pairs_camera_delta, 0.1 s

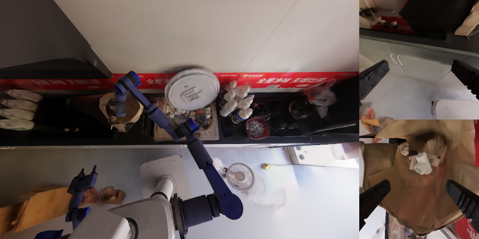R -364 -78 732, -42 18 89, -4 -98 18, 74. L -675 367 866, -21 -63 75, 97 -24 7, 82. Base. Head -28 47. Camera 1050, 0 -29 -96

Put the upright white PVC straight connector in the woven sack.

R: position x=+49 y=+0 z=-7 rotation rx=+0.2 ry=-0.1 rz=+1.2 grip=-1 | L: rotation rx=+0.0 ry=+0.0 rz=+0.1 | base forward=+0 left=+0 turn_left=+0.0 | head pan=+0.1 tilt=+0.0
